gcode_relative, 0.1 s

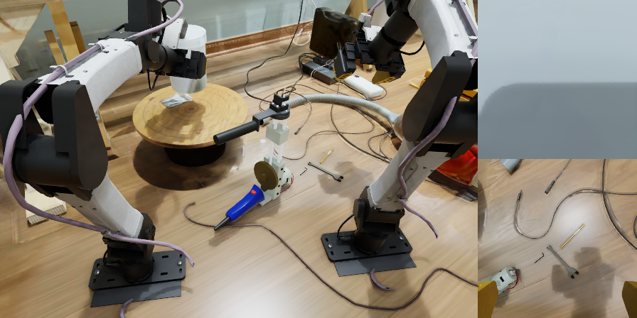R 279 -286 290, 43 12 -90, -2 -99 -14, 86. L 392 140 297, 81 -34 -49, -38 -92 0, 90. Camera -339 86 615, 74 -10 -67, -13 -99 0

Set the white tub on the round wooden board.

T1 G91 G1 X2.8 Y5.3 Z-0.8 A1.9 B-0.2 C-0.2 S79.0
T2 G91 G1 X3.2 Y-9.3 Z-1.4 A0.0 B0.1 C-2.0 S80.0
